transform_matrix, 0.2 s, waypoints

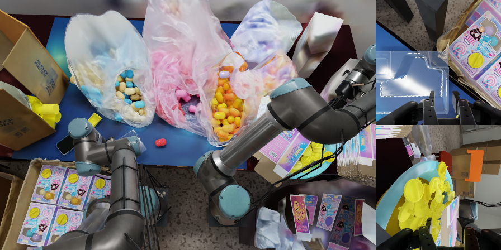R 332 -558 209, -66 59 -47, -41 23 88, 46. L 224 368 67, -1 0 -100, -58 81 0, 34. Camera -103 0 1209, 38 0 -93, 0 -100 0
right matrix: -0.626 -0.413 -0.662 0.332 -0.775 0.234 0.587 -0.558 -0.088 0.880 -0.466 0.209; gripper: 0.046
left matrix: -0.815 -0.580 -0.005 0.224 -0.580 0.815 0.001 0.368 0.003 0.004 -1.000 0.067; gripper: 0.034

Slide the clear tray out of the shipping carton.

right matrix: -0.626 -0.411 -0.663 0.324 -0.775 0.233 0.587 -0.552 -0.087 0.881 -0.465 0.201
left matrix: -0.814 -0.580 -0.005 0.224 -0.580 0.814 0.001 0.368 0.003 0.003 -1.000 0.045; gripper: 0.030
